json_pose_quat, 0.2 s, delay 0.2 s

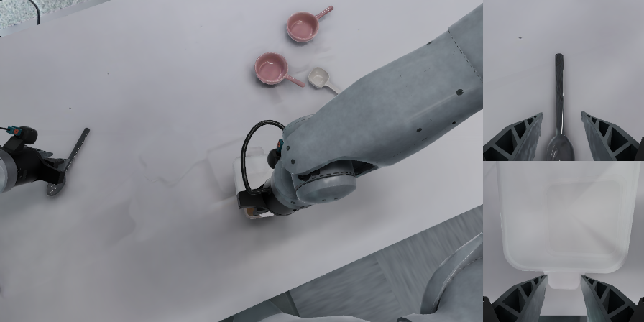R 216 -99 112, -2 21 -98, -24 -95 -20, 28. L 484 250 56, 31 -31 -90, -70 -72 0, 37. Camera 127 -11 821, 26 -11 -96, -39 -92 0
{"right": {"position": [0.216, -0.099, 0.112], "rotation": [0.105, -0.987, 0.118, 0.023], "gripper": 0.028}, "left": {"position": [0.484, 0.250, 0.056], "rotation": [0.086, 0.903, -0.366, 0.208], "gripper": 0.037}}

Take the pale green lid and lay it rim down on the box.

{"right": {"position": [0.205, -0.101, 0.095], "rotation": [0.043, -0.993, 0.106, 0.013], "gripper": 0.000}, "left": {"gripper": 0.038}}
